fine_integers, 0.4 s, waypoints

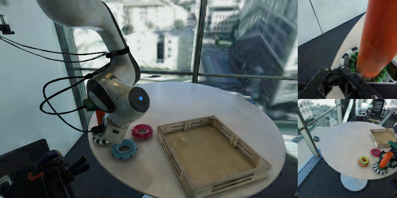R 404 139 49, -7 73 -68, 100 9 0, 63. Camera 206 -425 495, 55 69 -48, 78 -63 -1
40441,13948,4893,-16498,-18019,-7087,6281

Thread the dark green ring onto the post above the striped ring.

40491,14035,4598,-16509,-18035,-7097,4786
